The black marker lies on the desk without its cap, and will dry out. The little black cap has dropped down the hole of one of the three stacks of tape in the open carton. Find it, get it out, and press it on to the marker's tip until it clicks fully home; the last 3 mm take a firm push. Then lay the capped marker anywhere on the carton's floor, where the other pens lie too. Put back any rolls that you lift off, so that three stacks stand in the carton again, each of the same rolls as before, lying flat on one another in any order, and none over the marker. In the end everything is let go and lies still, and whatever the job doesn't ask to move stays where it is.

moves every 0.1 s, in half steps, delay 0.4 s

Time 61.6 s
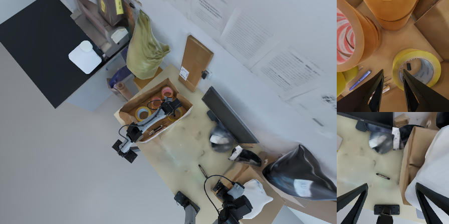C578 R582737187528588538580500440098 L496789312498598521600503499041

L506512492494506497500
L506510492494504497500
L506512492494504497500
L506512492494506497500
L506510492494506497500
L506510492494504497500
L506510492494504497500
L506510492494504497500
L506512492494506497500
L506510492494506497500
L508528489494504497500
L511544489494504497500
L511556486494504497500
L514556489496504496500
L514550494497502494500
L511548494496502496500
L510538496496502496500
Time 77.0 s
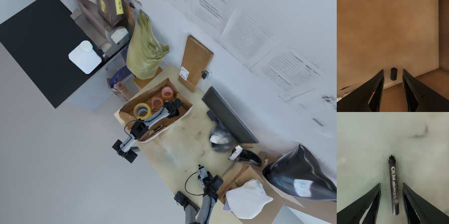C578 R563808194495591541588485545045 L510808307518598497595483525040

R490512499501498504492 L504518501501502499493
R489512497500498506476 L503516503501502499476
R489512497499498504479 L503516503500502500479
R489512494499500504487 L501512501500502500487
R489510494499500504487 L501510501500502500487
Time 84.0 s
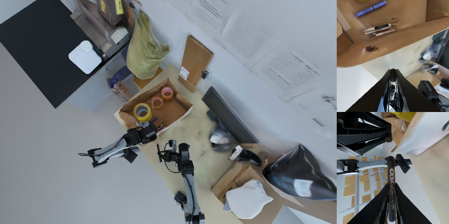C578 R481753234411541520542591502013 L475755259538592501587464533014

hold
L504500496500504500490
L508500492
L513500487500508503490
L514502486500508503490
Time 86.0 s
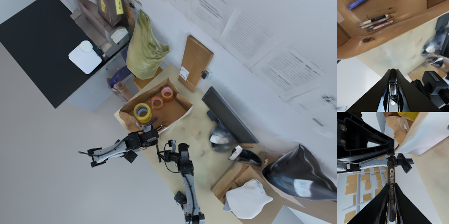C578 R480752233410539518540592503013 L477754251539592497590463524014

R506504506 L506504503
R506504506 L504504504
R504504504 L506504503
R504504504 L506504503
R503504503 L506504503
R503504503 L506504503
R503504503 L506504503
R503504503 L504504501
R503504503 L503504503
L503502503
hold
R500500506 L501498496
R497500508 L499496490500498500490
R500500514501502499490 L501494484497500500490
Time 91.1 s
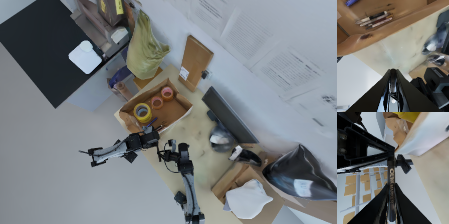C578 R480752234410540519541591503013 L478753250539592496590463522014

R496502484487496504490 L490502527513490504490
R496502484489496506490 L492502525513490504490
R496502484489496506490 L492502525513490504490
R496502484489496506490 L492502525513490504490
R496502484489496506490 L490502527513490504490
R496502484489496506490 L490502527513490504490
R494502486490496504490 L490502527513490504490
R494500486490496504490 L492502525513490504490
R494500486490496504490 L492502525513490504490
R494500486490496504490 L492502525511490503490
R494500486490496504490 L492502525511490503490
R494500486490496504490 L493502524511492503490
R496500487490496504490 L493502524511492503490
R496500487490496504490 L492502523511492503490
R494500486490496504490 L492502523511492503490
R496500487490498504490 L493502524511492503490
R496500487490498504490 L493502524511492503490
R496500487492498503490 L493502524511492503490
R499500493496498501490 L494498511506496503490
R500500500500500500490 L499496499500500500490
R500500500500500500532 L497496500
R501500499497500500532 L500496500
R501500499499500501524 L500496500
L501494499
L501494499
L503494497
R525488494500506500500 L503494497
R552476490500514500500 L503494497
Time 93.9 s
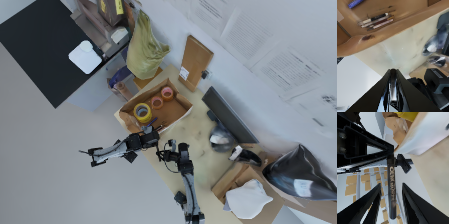C578 R480752234410540519541591502043 L477754250538593497591464522014

R575468482501522496500 L497480500501504496490
R586458470506526492500 L492466503507508493490
R582458460507524487500 L486458506508512492490
R581472456507524479500 L484456510511514489490
R583488456504524473500 L484454513514512486490
R572498459503522472500 L489458511514512486490
R575500456503522466500 L490456513516512482490
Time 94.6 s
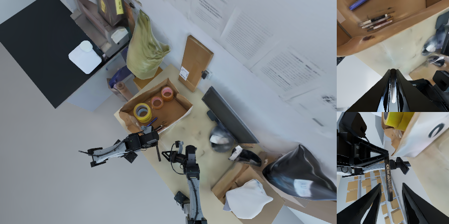C578 R491747233413540529541591497043 L477751251538592498590463521014

R579500452504522462500 L493456516517512480490
R568500457506518466500 L494460514516510482490
R572496456506518463500 L499442527524512479490
R573494455506516460500 L503424542531514475490
R568494460506514463500 L504426544530512476490
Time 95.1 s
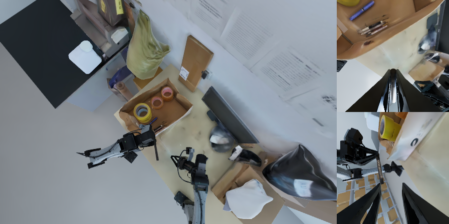C578 R506743227425550543552585491043 L475745253544590503589456513014

R568488457506514460500 L506428551534514480490
R566488456504512459500 L509428557537516486490
R566488456503512460500 L513432561537516489490
R571488455501514459500 L518444572534518500490
R572492450500514458500 L524462578530518510490
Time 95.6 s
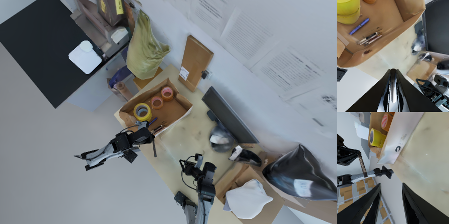C578 R520743221440562551564575484043 L473737259552585513585448504014

R569492453499512459500 L524470578528518514490
R571490452499512459500 L526484576524520518490
R572490450496510459500 L527494575521522521490
R571490449494510458500 L531498579518520521490
R578490445493512456500 L533522575514522525490
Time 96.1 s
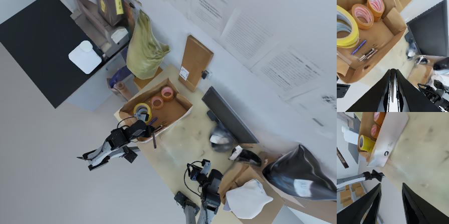C578 R532742215458572556576561477043 L476725273555579526583446488014

R582490441489512455500 L533540569510524530490
R575490445490512459500 L526542554507524527490
R573488443487512459500 L523550545504524524490
R576490441484512462500 L517556537504526524490
R578488442486512463500 L514552534504524521490
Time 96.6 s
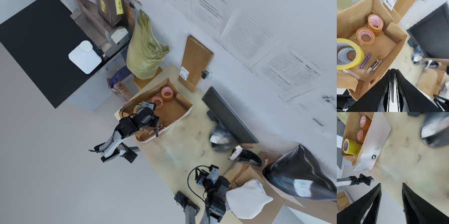C578 R546741208478580556583545468043 L482724288547583530588460476014

R581490442484514465500 L516560533501524521490
R581494442480514466500 L517568531501526521490
R583494442479516467500 L517572528500526523490
R588490443480518469500 L518582527499528521490
R589490442482520470500 L520586528499528521490
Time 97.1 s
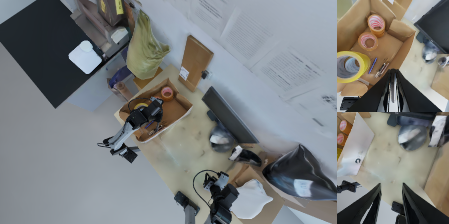C578 R560740200500586552586526457043 L485734296536589527590475464014

R585488443483520472500 L520586528499528518490
R559490458489512477500 L520590528500528517490
R534492475491506483500 L520596525500530517490
R518494487493500487500 L518592524499528516490
R514494491494500489500 L520594523497528514490
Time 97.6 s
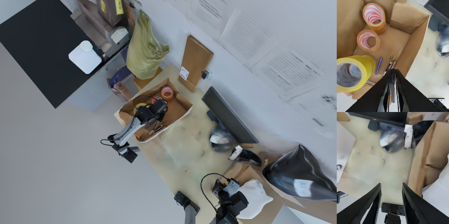C578 R576738191519588544582510444043 L486747298524595520586488451014

R514494491496500490500 L518598518496530516490
R514494491496500490500 L517602514496530516490
R513494493496500490500 L516606510493528516490
R513494493496500490500 L514608506493528516490
R513494493496502490500 L513610504492526514490
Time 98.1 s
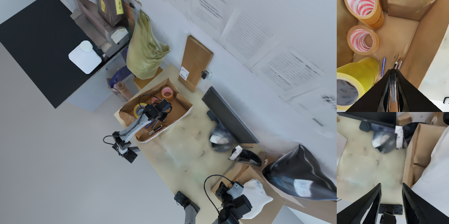C578 R580737188524588540580505441043 L486762299514598514579498439014

R513494493496502490500 L511586503494520508490
R513494493496502490500 L510586501493518507490
R514494491496502490500 L508590497492518508490
R514494491497502492500 L508598494490520510490
R511492494497500492500 L506602492489518511490
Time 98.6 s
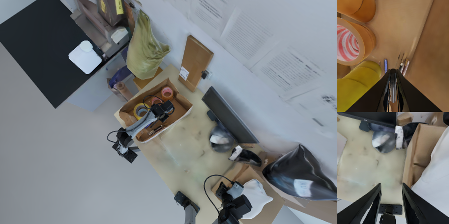C578 R580737188524588540581505441043 L485780300503600508570504428014

R510492496499500493500 L507590490492514508490
R510494496499500493500 L508576492493512504490
R510494496499500493500 L510562490494510503490
R510496496497500494500 L507556490494508503490
R510496496497500494500 L506552489494506503490
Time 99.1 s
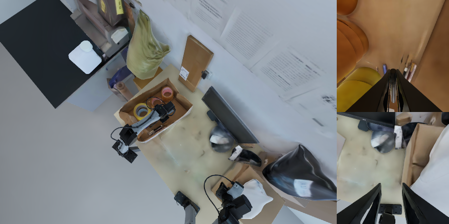C578 R580737187525589539580504441043 L485794300496600503564505423014

R510496496497500494500 L503550489494504503490
R508496494497500494500 L503550489493504501490
R508494494499500493500 L503544489493504501490
R507496496 L500544486493504501490
R507496496 L499542484493504504490
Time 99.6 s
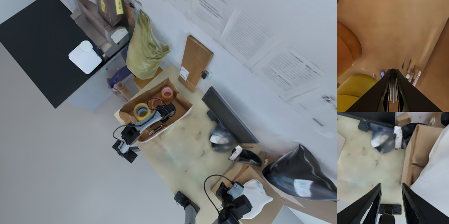C578 R580737188525588539580504441043 L485801300495600503562505421014

R507496496 L494542483492504506490
R507496496 L499536484492504503516
R506496497 L499534484492504503516
R506496497 L500532486493504501514
R506496497 L500530486493504501500
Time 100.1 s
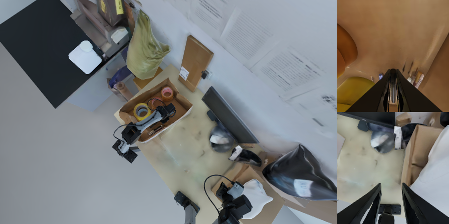C578 R581737187525588539581503441043 L485804299494600502562505421014

R506496497 L500530486493504501500
R504496499 L500528486493504501500
R504496499 L500528486493504501500
R504496499 L500528486493504501500
R504496499 L501524487493504501500
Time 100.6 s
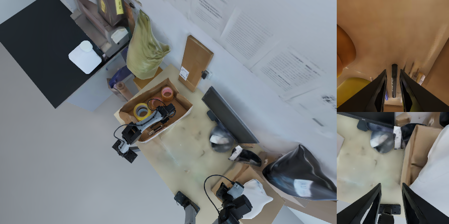C578 R581737187526589539581502441043 L485805299494600502562506421029

R504496499 L504518490494502500500
R504496499 L504508493
R503496500 L504504496
R503496500 L503502494
R503496500 L503502494
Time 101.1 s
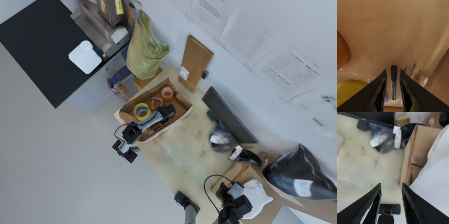C578 R581737187526589538581502441043 L484808298492600501561505421029

R503496500 L503502494
R503496500 L503502494
R501496501 L503502494
L503502494
L503502494
L501502496
L501502496
L499476496
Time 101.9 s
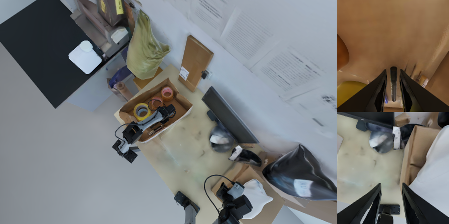C578 R581737187527588538581501441043 L484808298492600501560505421029

L497452494
L499422496503494497500
L499394496508488494500
L499374496513484490500
L496384496513484490500
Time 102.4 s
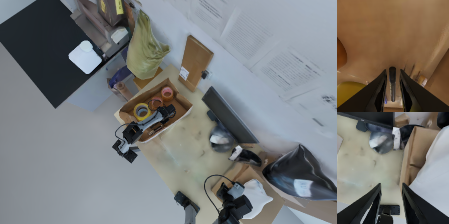C578 R582737187527588538581501441043 L484808298492600500560504420029

L490376501517482489500
L483376503518478490500
L479368501518474490500
L480384503517478491500
L470382504518474490500
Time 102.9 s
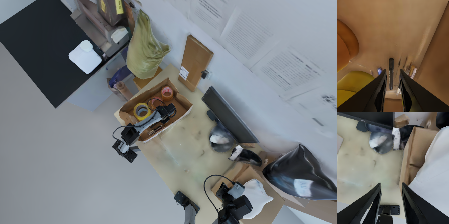C578 R582737187528588539581501441043 L486797297496600502564504423029

L458382506521472490500
L452372509523468489500
L442366516525462486512
L434366518525460486512
L426384520523460489506
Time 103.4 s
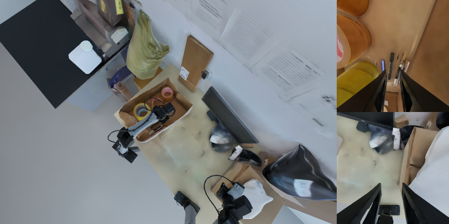C578 R582737187528588539581501441043 L485783297501600507572504430029

L414394524523456489500
L408402524523454489500
L414414521520458491500
L405424521520456491500
L398434520518454493500
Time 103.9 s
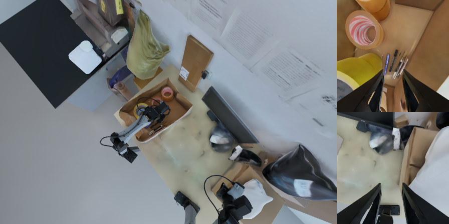C578 R582737187528588539581501441043 L479767298507598517583503444041

L407446517517460494500
L401450517518458496500
L398456517517456497500
L408462516516458499500
L402466518516456499500
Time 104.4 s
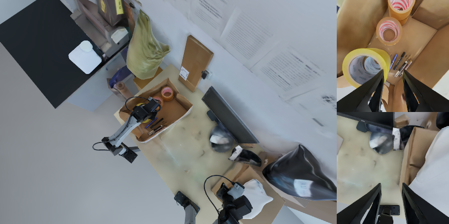C578 R582737187528588539581501441043 L467756302509596525593501464041

L404470514516458499500
L404474514516458499500
L422484513516466499500
L445492510516474499500
L460498511516480499500
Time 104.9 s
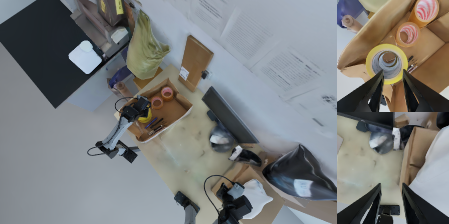C578 R581737187528588539581501441043 L453754305504595529599500485041

L469494517518484499500
L472486520520484497500
L472482520521486496500
L472478520523486497500
L472480517520486497500
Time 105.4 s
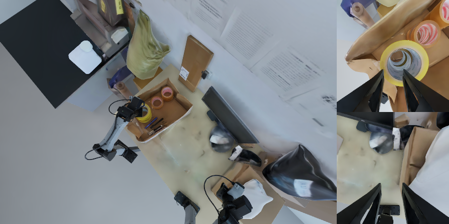C578 R581737187528588539581501441043 L443759305499596527600502498041

L473480518520486497500
L475478517518486499500
L477472517518486499500
L479470516518488499500
L479470516518488499500
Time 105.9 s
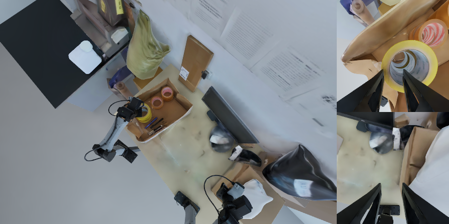C578 R581737187528588539581501441043 L441762305498596527600501501041

L479470516518490499500
L479470513518490499500
L479470513518490499500
L479470513517490500500
L479470513517490500500
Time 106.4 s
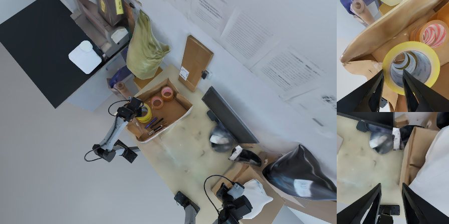C578 R581737187528588539581501441043 L441763306498596528600501502041

L479470513517490500500
L479470513517490500500
L479470513517490500500
L479470513517490500500
L480472511514490500500
L486480509511492500500
L494490506506496500500
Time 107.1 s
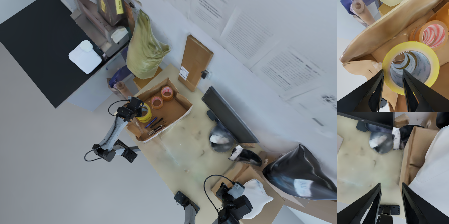C578 R581737187528588539581501441043 L441763306499596529600501502041

L499496504
L499496504
L500496503
L500496503
L500496503
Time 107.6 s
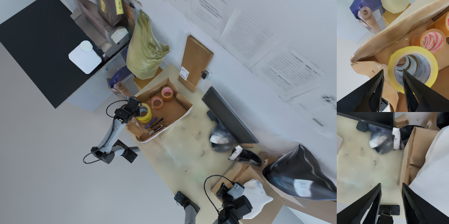C578 R581737187528588539581501441043 L438760307497594534600501506041

L500496503
L500496503
L500496503
L500498503
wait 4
L497516503
L494532506
L493546507
L496546510
L501536510
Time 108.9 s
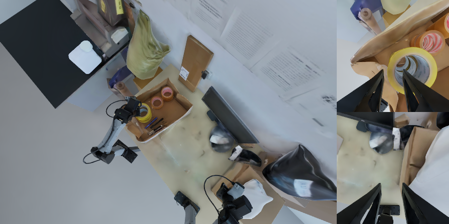C578 R581737187528588539580501441043 L438759308497594535600500507041

L506528508
L507518507
L506514506
L504508504501504499460
L504506501500504500460
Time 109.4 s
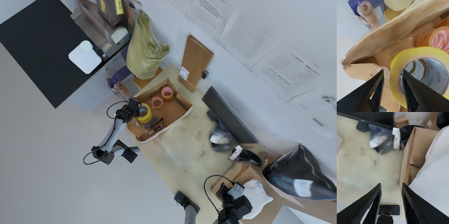C578 R581737187528588539580501441043 L436768308496594534600501509041

L503504500500504500478
L503504500500504500478
L504466499501502499478
L506430497504498496490
L544406496507504496490
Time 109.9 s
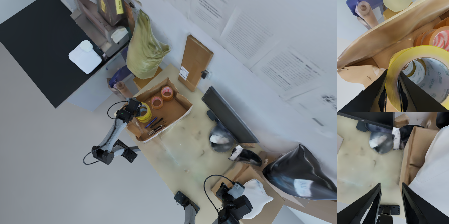C578 R581737187528588539580501441043 L436770309497593535600500509023

L586394498510510493490
L610424500507514493490
L610462497499512496490
L595482498496508499490
L566486501
L571480508501502499490
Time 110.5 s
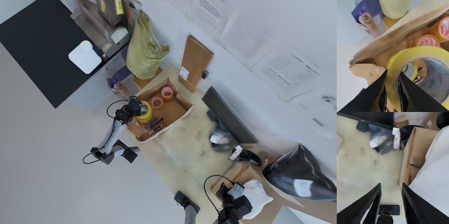C578 R581737187528588539580501441043 L443756309500591541600498506023

L578478513503502497490
L595480518
L578488513503504497490
L575494513503502497490
L575498515
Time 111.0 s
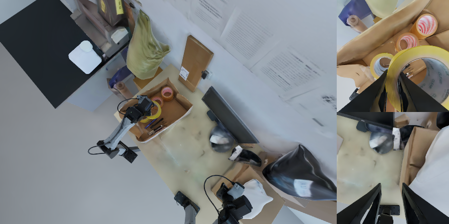C578 R581737187528588539580501441043 L459754309502592539600498500023

L592498524506500494490
L582500520504500493490
L575510518504500493490
L574512523506498492490
L581516527508498489490
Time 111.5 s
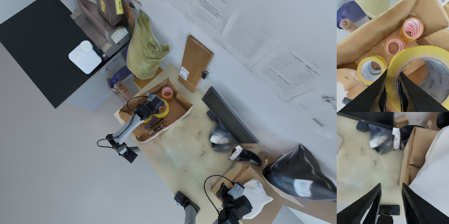C578 R581737187528588539580501441043 L473754312504592539600497498023

L592520530510498487490
L593534528511498486490
L595542530514498483490
L591550528514498483490
L575540524514498486490
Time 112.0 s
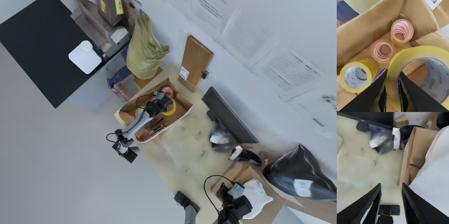C578 R581737187528588539580501441043 L485759316504592539600496498023

L564556515511498489490
L555568510508498492490
L554580503508498492490
L551550506508500489490
L548552503510500490490
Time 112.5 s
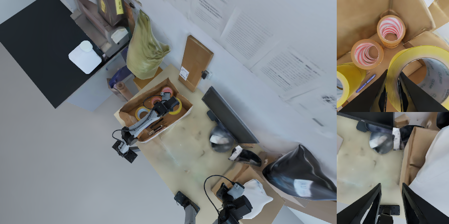C578 R581737187528588539580501441043 L496768319507591542600493499022

L542556500508502492490
L537546500507502493490
L534544497506502494490
L535540501507502493490
L525554497503502497490
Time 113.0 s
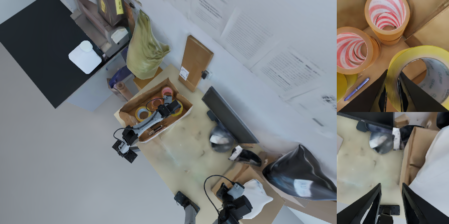C578 R581737187528588539580501441043 L498782317505591541600494500022

L516566490499502504490
L507566487496504507490
L504562484494504508490
L510542487497504506520
L520524494499504501520
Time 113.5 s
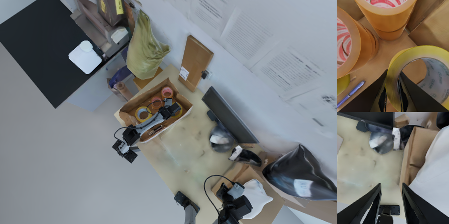C578 R581737187528588539580501441043 L498792315503592539600496500022

L523514497501504499517
L517514494
L514516491
L513516490
L511492489496504504500
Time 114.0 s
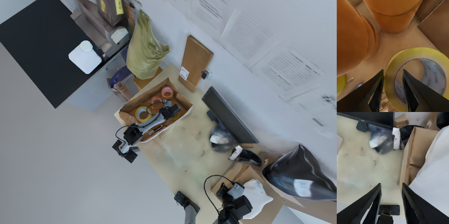C578 R581737187528588539580501441043 L496799314500593537600500500041

L507466487494504506500
L499428476493516507500
L484406462489528511500
L452396452484540513500
L429384449483550511500
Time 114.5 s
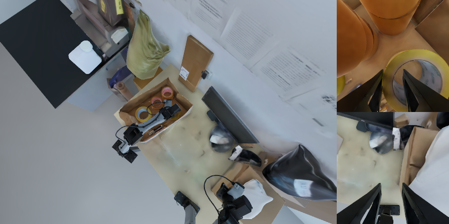C578 R581737187528588539580501441043 L497798315501593538600498500041

L414404453482550510500
L401438463480546511500
L401476466477544517500
L407498466475544517500
L411500468476544513500
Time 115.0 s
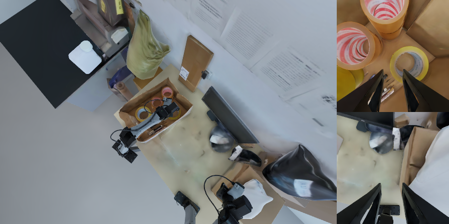C578 R581737187528588539580501441043 L493779312507592538599499485041

L412494469480542509500
L414490473484538504500
L418492475484538501500
L419498476484536501500
L419506479486532500500
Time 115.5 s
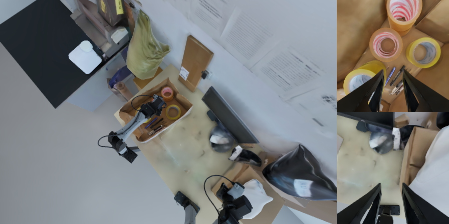C578 R581737187528588539580501441043 L474770313508594532595503467041

L426510477487528499500
L438508477489524497500
L459506482490522496500
L476516482492520494500
L487526482492516494500
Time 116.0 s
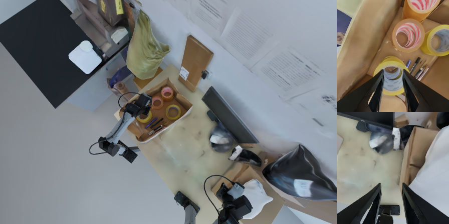C578 R581737187528588539580501441043 L454767314510595529590504457041

L496530484492514494500
L501522493494512492500
L506516497497510492500
L506514497499510490500
L507512496499510490500
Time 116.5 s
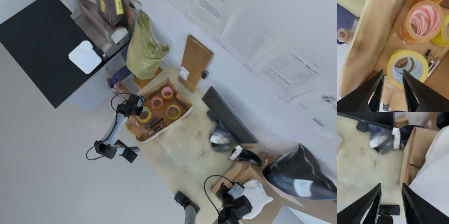C578 R581737187528588539580501441043 L442770312509596526588504453041

L507512496499510490500
L507510496499508490500
L511508494497508492500
L514504494497508492500
L517502494497510492500
